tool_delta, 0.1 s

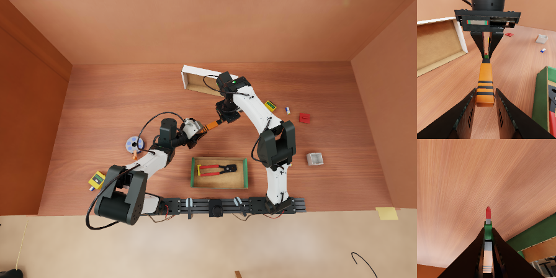R 66 791 342, -16 98 -8, 52 1 -85, 11. L -29 781 284, 77 44 46, 51 0 -86, 31. Camera 878, 0 95 30, 100 0 0

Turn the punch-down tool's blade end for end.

R500500500500500500489 L490497503500498498499
